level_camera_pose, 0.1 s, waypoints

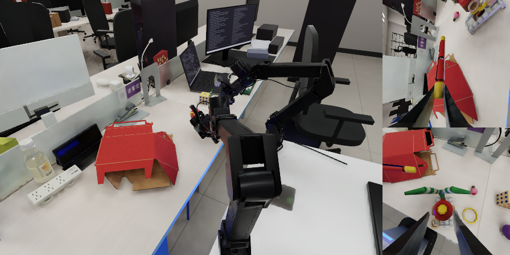R 127 524 923, -71 70 4, 5 0 100, 45. L 12 494 692, -47 52 72, 56 80 -21, 16. Camera 688, 0 59 81, 100 0 0
R532631481429570504505500600045 L503624423453552572556580479016

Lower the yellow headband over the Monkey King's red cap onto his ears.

R540629485429571503504500600045 L514636422474557578583554488000
